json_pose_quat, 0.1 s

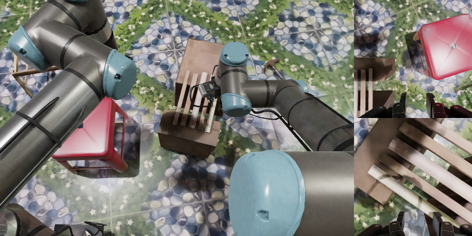R 527 -165 283, -1 -1 -100, 93 36 -1, 48. L 503 178 523, 0 1 -100, 22 98 1, 34. Camera 124 -25 1156, 36 2 -93, 3 -100 -1
{"right": {"position": [0.527, -0.165, 0.283], "rotation": [0.001, -0.566, -0.824, 0.004], "gripper": 0.048}, "left": {"position": [0.503, 0.178, 0.523], "rotation": [0.000, 0.109, 0.994, 0.004], "gripper": 0.034}}

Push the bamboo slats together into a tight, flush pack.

{"right": {"position": [0.528, -0.170, 0.283], "rotation": [0.001, -0.682, -0.731, 0.004], "gripper": 0.056}}
